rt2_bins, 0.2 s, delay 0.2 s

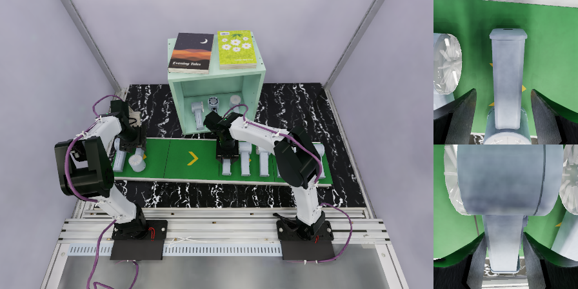R 273 -23 55, 13 -3 -99, -4 -100 2, 37. L 323 367 62, 28 1 -96, 4 -100 0, 58. Camera -117 8 853, 51 1 -86, 1 -100 -1

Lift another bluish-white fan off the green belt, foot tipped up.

0 128 128 128 128 128 128 83 128 129 128 128 129 127 255
